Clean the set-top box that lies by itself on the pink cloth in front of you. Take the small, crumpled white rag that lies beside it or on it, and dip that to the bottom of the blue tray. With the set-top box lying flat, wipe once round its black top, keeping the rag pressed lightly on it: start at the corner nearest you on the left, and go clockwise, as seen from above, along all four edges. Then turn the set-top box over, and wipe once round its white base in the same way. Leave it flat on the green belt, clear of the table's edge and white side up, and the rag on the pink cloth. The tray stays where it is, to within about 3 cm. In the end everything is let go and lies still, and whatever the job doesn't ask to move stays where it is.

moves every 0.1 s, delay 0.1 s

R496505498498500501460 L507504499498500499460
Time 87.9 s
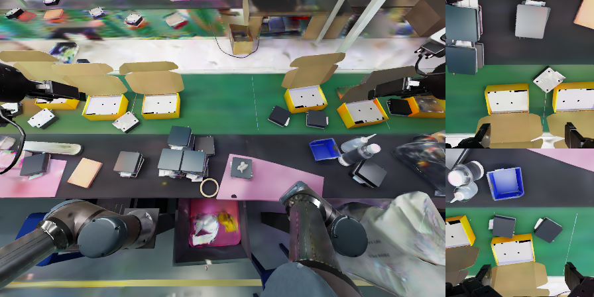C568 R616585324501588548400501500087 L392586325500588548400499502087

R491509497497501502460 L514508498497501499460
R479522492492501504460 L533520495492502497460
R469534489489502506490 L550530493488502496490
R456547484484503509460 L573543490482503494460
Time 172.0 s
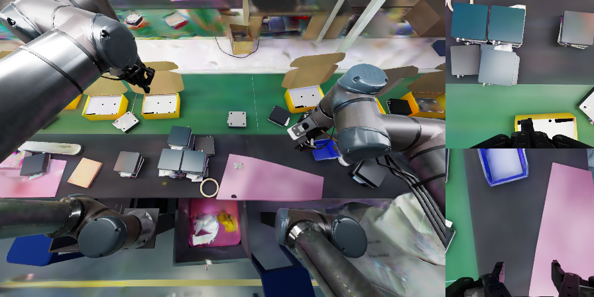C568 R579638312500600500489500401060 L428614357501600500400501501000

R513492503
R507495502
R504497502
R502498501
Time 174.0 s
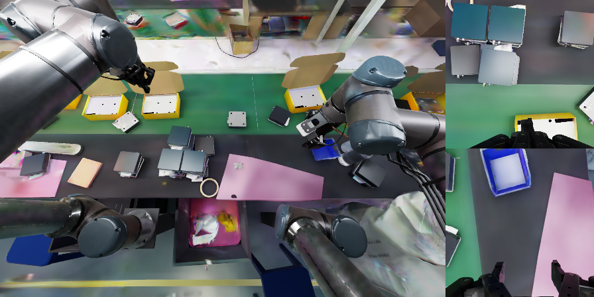C568 R582635313500600500489500401060 L428614357501600500400501501000

done
